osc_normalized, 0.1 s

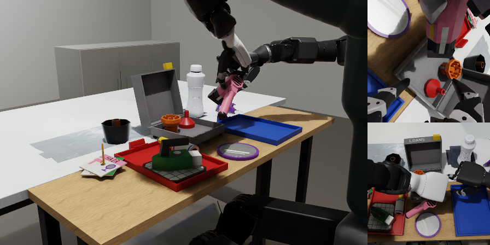R 445 -52 150, 11 64 -76, 50 62 60, 54, tips 21 60 204, 18 131 202, 3 69 135, -20 76 137, -43 84 138. L 385 8 171, 13 2 -99, -9 -100 -4, 41, tips 6 82 186, 9 144 182, 20 97 133, 42 104 129, 65 111 125. Camera -164 746 349, 67 -68 -29, -72 -70 0

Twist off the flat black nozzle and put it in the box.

[0.008, 0.012, 0.000, 0.000, 0.000, 0.000, -0.26, 0.000, 0.000, 0.000, 0.000, 0.000, 0.000, 0.000, 0.000, 0.000, 0.000, 0.000, 0.000, 0.000, 0.000, 0.000, 0.003, 0.003, 0.000, 0.000, 0.000, 0.000, 1.00, 0.000, 0.000, 0.000, 0.000, 0.000, 0.000, 0.000, 0.000, 0.000, 0.000, 0.000, 0.000, 0.000, 0.000, 0.000]
